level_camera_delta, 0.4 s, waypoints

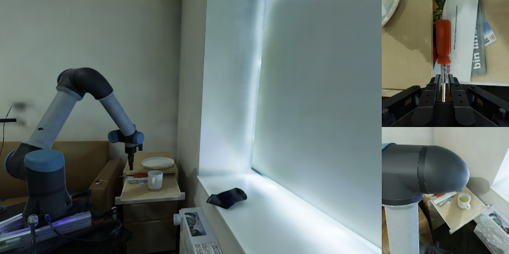R -406 452 1278, -1 100 8, 23 8 -97, 14. Camera 523, 0 13 99, 100 -2 0

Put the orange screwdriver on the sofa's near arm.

R501557506500500500499
